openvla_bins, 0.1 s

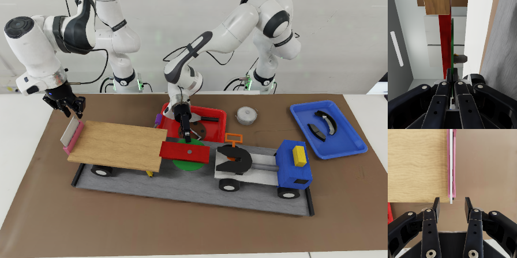R -441 -54 821, -4 58 81, -99 -11 3, 41. L -23 44 884, 19 80 -57, -4 58 81, 4. Camera 907, 3 -58 -81

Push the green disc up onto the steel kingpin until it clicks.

128 128 128 128 128 128 118 128 128 128 128 128 128 0
